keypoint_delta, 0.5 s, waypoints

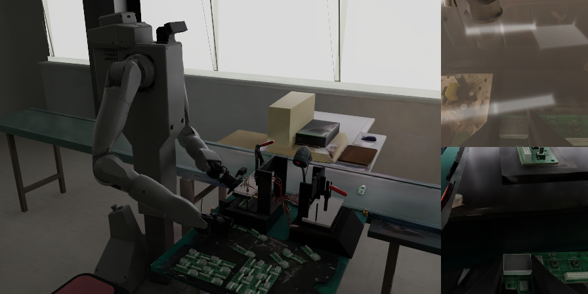R 43 911 1508, 53 43 73, 81 0 -58, 26. L 137 834 1619, 78 44 -45, -50 0 -86, 24. Camera 931, 0 34 94, 100 0 0

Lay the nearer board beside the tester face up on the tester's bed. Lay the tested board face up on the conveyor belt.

R476469505538502476511502483 L462488526504501510494501492
